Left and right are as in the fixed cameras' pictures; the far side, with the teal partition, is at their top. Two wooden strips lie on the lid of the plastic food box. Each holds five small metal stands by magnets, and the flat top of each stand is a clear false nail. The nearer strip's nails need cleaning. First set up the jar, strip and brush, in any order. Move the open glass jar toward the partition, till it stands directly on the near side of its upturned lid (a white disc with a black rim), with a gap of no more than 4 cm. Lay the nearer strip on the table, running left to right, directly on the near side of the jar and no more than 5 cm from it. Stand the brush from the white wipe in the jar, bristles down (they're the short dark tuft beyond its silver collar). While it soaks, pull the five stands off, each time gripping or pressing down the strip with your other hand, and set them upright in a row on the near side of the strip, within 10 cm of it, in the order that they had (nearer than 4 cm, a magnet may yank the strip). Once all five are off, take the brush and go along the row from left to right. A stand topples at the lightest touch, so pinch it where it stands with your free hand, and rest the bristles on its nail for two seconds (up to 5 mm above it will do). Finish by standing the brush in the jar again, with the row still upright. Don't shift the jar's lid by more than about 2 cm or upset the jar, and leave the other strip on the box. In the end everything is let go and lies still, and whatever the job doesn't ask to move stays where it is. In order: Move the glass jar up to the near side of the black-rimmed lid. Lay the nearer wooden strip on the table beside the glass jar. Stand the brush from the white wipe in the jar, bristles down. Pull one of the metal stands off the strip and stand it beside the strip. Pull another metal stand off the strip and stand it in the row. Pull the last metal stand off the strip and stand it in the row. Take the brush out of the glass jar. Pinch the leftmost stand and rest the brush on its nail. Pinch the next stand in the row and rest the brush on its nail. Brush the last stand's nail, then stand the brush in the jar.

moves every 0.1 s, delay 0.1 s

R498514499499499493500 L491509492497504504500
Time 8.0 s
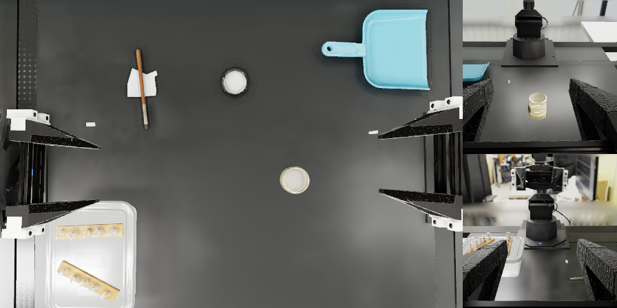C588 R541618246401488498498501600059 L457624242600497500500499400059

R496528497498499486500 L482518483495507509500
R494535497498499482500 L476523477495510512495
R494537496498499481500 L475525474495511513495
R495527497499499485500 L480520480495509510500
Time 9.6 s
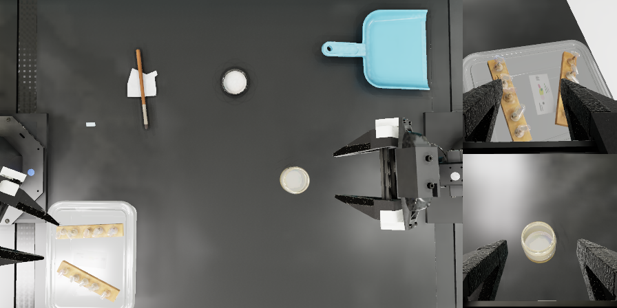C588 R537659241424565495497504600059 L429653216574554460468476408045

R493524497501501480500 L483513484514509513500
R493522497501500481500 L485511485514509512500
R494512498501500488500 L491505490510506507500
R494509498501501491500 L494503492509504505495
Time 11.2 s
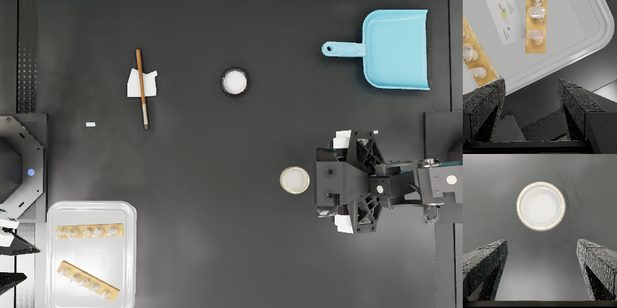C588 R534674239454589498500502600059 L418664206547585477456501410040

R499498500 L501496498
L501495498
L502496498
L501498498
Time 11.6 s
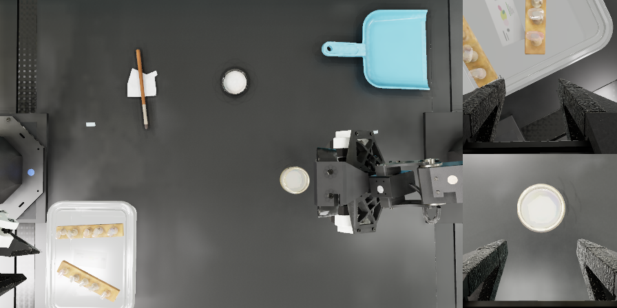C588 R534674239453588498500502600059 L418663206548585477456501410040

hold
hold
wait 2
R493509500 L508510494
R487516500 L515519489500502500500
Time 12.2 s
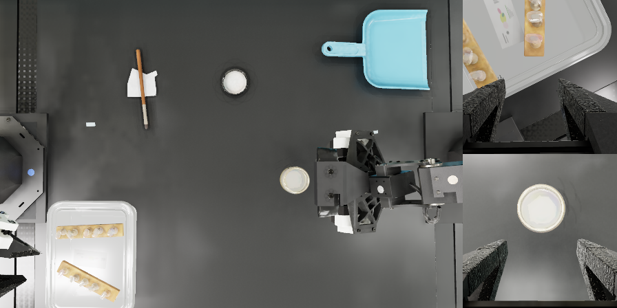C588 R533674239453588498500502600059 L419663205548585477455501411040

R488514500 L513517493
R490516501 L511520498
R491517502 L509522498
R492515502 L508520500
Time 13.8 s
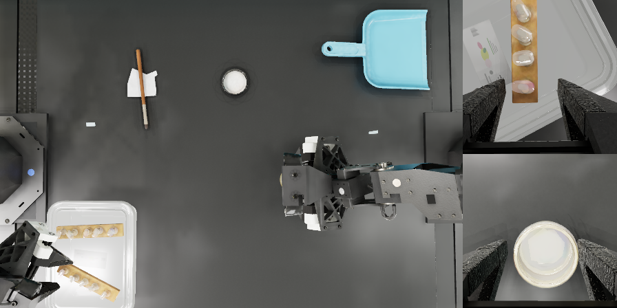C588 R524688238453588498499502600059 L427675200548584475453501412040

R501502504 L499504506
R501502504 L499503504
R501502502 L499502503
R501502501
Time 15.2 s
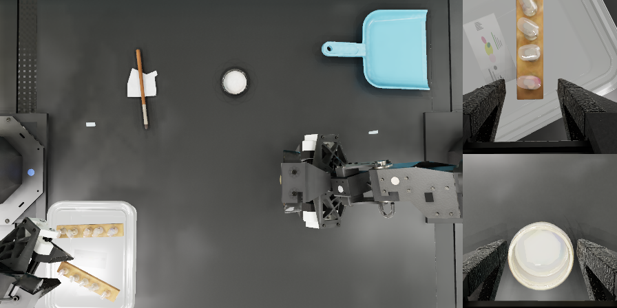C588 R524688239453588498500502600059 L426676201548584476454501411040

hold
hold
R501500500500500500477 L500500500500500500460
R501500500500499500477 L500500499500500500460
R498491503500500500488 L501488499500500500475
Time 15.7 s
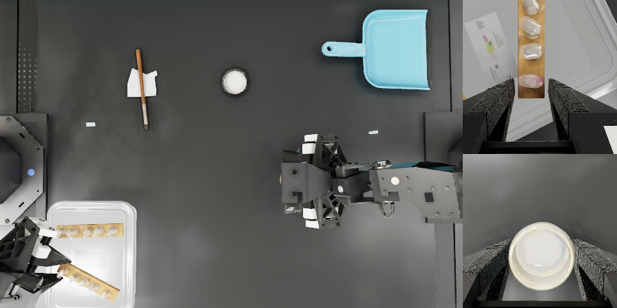C588 R524688239453588498499502600048 L426676201548585476454501411020

R496482506500500500490 L502477499500500500481
R484483517500500501490 L512476500499498499481
R472486526500500502490 L522479500498497499481
R471492529 L526484501498496499490
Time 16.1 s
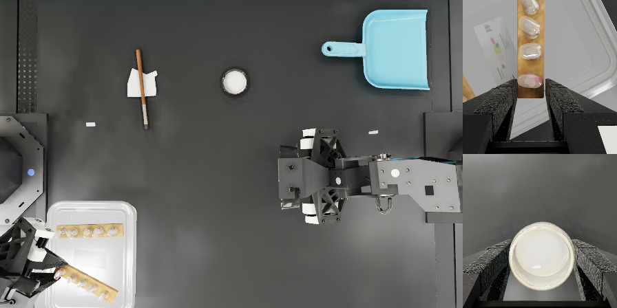C588 R521685244454589498498501600048 L429671202547585478455502411020

R471494529 L530489501498495499490
R469495528 L532491500498495499490
R470495528 L533493500498495499490
R469495529 L534492501498494499490
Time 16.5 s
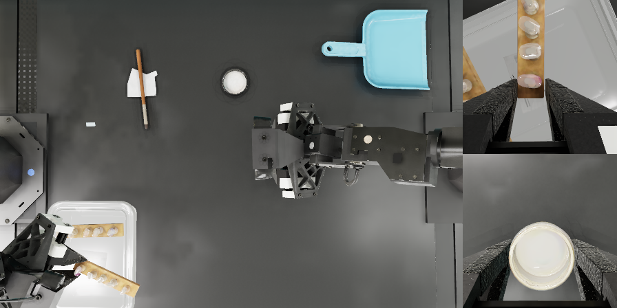C588 R512686254454589498499501600048 L438669205548586481460502408020

R468494530 L535492501498495498490
R470494529 L533492502498495498490
R471494528 L537494505498494498490
R471495527 L540495508498494498490
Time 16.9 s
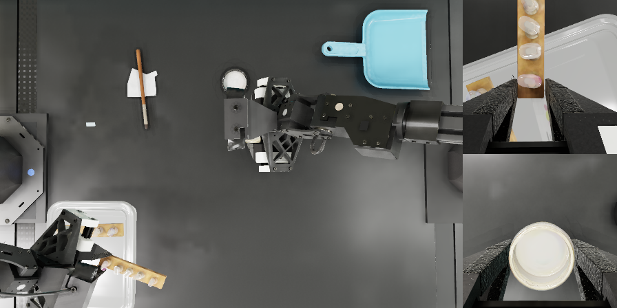C588 R503686264455589498499501600048 L449669207548586484466501406020

R477493520 L532494507498495498490
R485497511 L531496510498495497490
R490502505 L533498514499494497490
R492501502 L528497512499495497490
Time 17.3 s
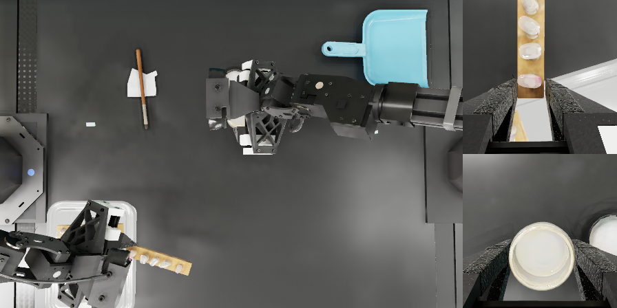C588 R499688268455589498499502600048 L459671212549586487472501404020

R493498502 L527499516499495498490
R495499501 L529502519499495498490
R496498501 L523499516498495497490
R496499501 L522501519498494497490
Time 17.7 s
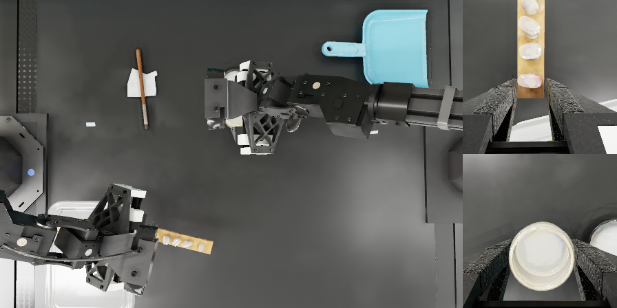C588 R497688269454589498500502600048 L466674219549587491479501402020

R497501501 L524503522499495497490
R497501501 L520502518499496497490
R498500501500500501514 L521501522498495496490
R498501501500500500513 L523504524499495496490
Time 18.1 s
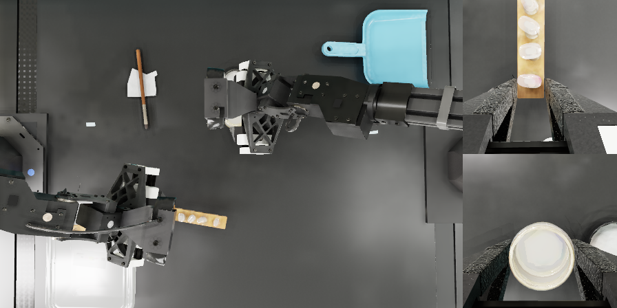C588 R497689269453588498500502600050 L471677226550587492483501401020

R499500500500500500509 L519501519499495497490
R498496500 L520502522499494497490
R498495501 L522504525499495497490
R498495500 L519501520499496496490
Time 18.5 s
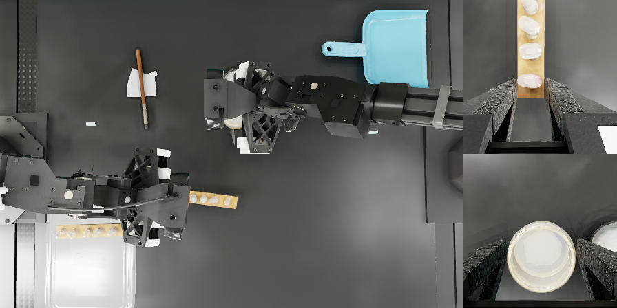C588 R497690269454589498500502600058 L476682235550587495489501401020

R504484500 L521501523499494496490
R510472500 L524503525499494497490
R509475500 L520501520500495497490
R517476499 L519500523500495497490
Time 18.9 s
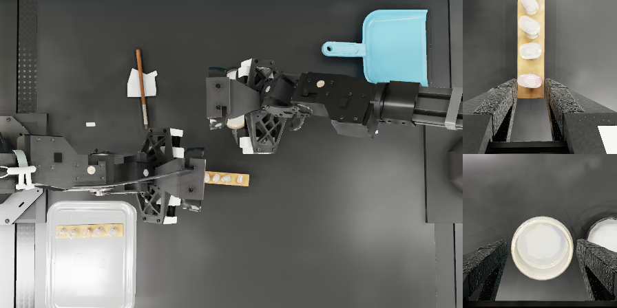C588 R499684269453588498499501600058 L481686243550587498496500400020

R525475497 L522502523500495496490
R522477498 L519500520500496496490
R528487494 L516499516500496496490
R535495489 L515499511500498496490
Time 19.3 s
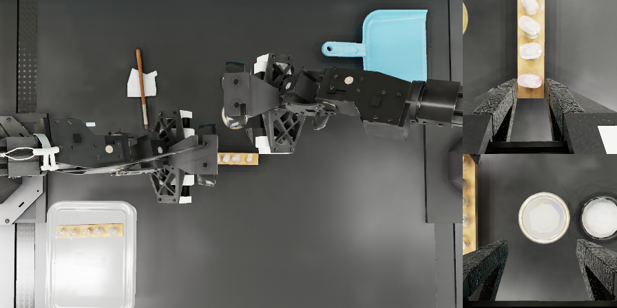C588 R506677268453588498499501600058 L485689250550587500500500400020

R533497488 L514499509500498496490
R525500481500500502489 L512499508500498497490
R519503476500500503489 L511500506500499497490
R515504473500499503494 L510499504500500496490
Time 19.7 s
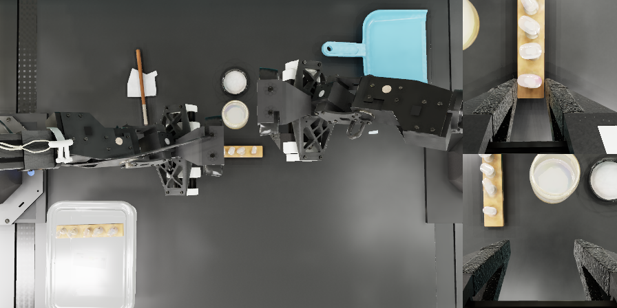C588 R516676264451587499500501600049 L487692252550587501501500400020

R510503478 L508497504500499496490
R507504482500499502490 L507496503500499497490
R505504483500500502490 L506495502
R504504484500500502495 L505496502
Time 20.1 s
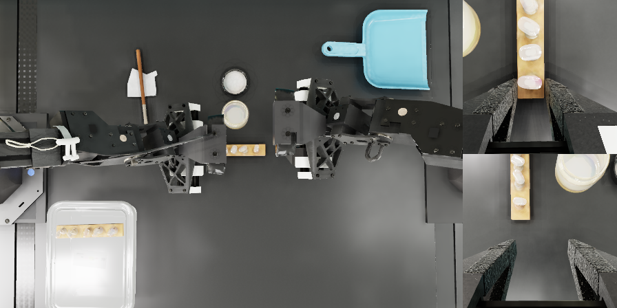C588 R519676258448586499500501600039 L488693253551586501501500400020

R504504485 L504497502
R504504487 L504498502
R504504488500499501500 L503498502
R503503490 L503498501
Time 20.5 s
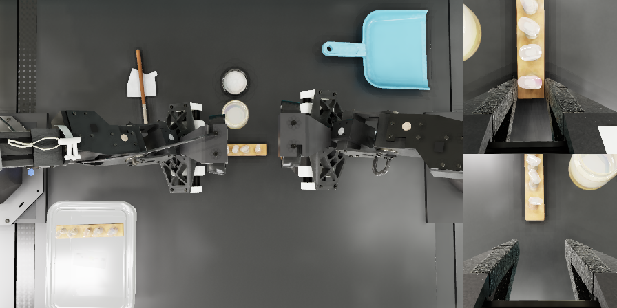C588 R520677254447585499500501600039 L488693253552585501501500400020

R503503493 L502500500
R502503495 L502503501
R502502496 L501503500
R502503496
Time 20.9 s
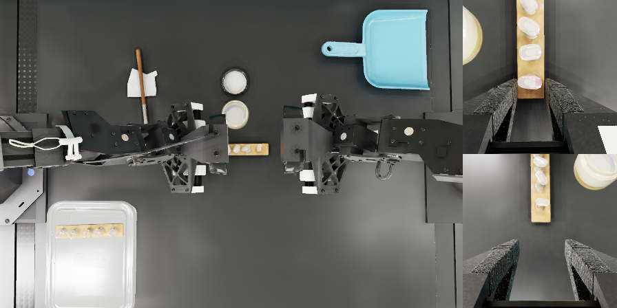C588 R520677253446584499500501600039 L489693253553585501501501400020

R502503496 L499502500
R502503496 L499502500
R501502498
L499502500
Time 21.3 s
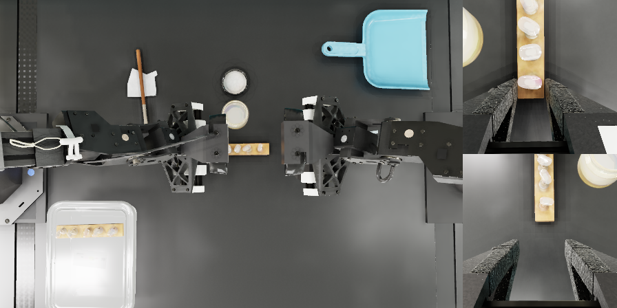C588 R520677252446584499500501600039 L489693253553585501501501400020

hold
L499502500
L499501500
L499500500
L499500500500500500519
L499500500500499500519
L499501500500499500515
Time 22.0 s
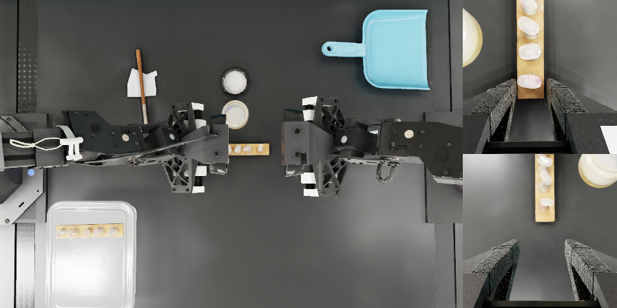C588 R520677252446584499500501600039 L490693252553585501501501400035

L498500501
L498501502
L498500502
L498501502
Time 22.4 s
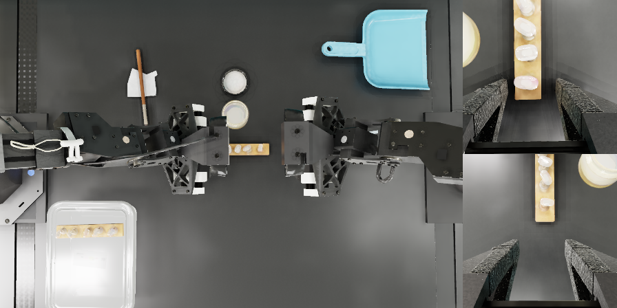C588 R520677252446584499500501600039 L490693252553585501501501400037

L498500502
L498501502
L491488502
L482476503
L480472506498496501500
L484471508497493500500
L486479512494488501500
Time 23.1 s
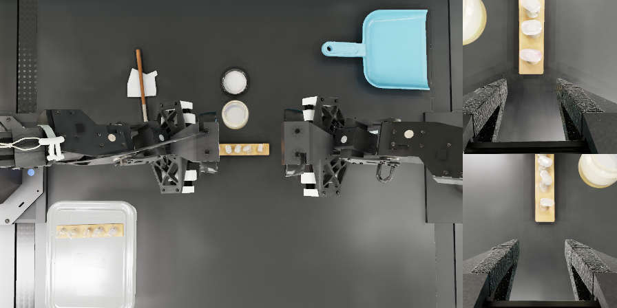C588 R520677252446584499500501600039 L483688254550587501505499400038

L487484514492484503500
L487487516491481504500
L488489517492481504500
L490488517493481503500
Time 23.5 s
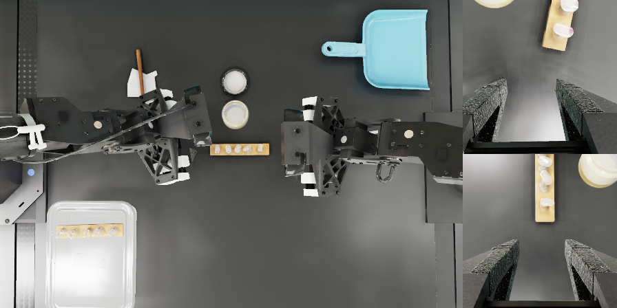C588 R520677252446584499500501600039 L477687258542591502527489404038

L491487518493480503500
L492486517493480503500
L493486518494480503500
L493486518495480503500
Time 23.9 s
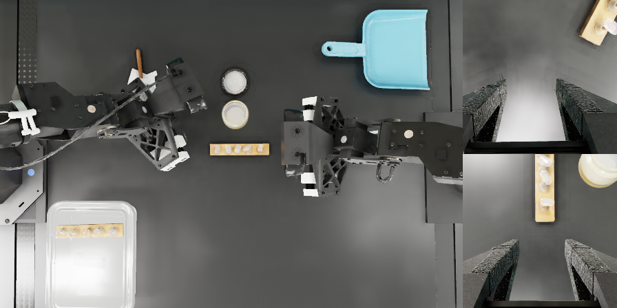C588 R520678252446584499500501600039 L471687263533594502552484416038

L493486518495480502500
L493486518495481502500
L493486519496480503500
L493486518496480503500
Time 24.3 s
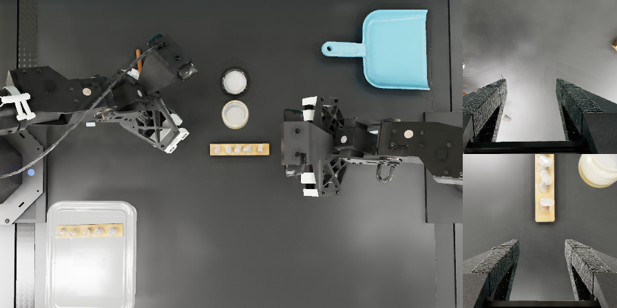C588 R520678252446584499500501600039 L467686269525597502573483434038

L493487517497480503500
R494508502 L493488518497479503500
R488517503 L492488518497479504500
R484521505 L492489518497480504500
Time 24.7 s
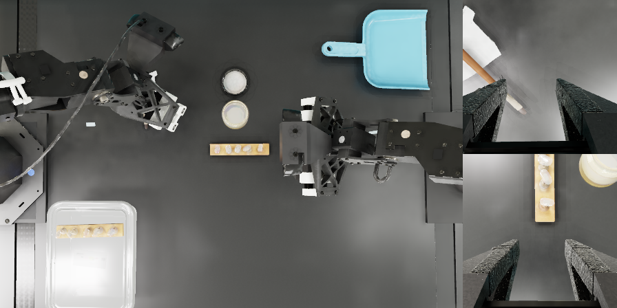C588 R519681252448585498499502600039 L462684274517599502589486456038

R480520506 L492490518498480504500
R480517505 L492491518498479505500
R482514505 L492492517498480505500
R486507505 L496492513499487503500
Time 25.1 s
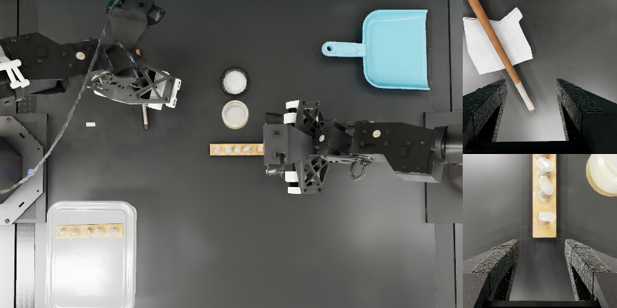C588 R515690253448586498499502600039 L458683279508600501598492481038

R489504504 L496493512500488502500
R491502503 L496492512500487502500
R491501503 L496493512500487502500
R492498503 L498493509501492501500
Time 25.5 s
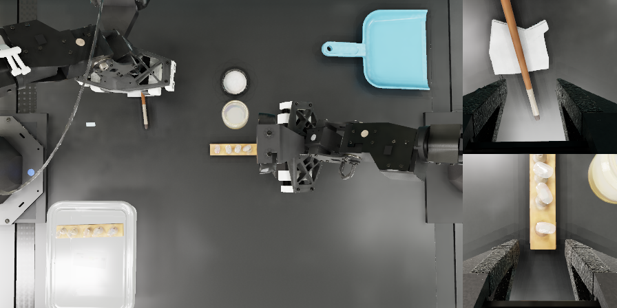C588 R513693253448586498500502600039 L455683282503600500600497496038

R493496503 L500493508501493501500
R494497503 L499493508501493501500
R494498503 L498494509500491502500
R495499502 L497493510501490502500
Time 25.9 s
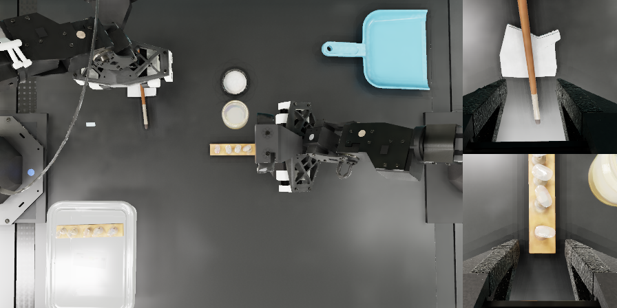C588 R512693253448585498500502600039 L454683283500600499600501505038

R495499502 L498493509501492501500
R496499502 L500493506501496500500
R497499502 L502494504
R498499502 L503494504
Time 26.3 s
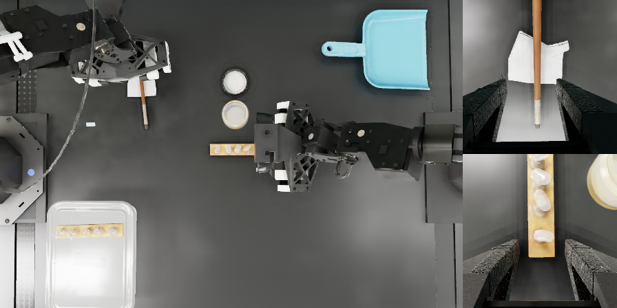C588 R512693253447585499500502600039 L453682285497600499599503512038

R498499502 L503494503
R498499502 L503493503
R498499501 L502495502
R498499501 L502495502
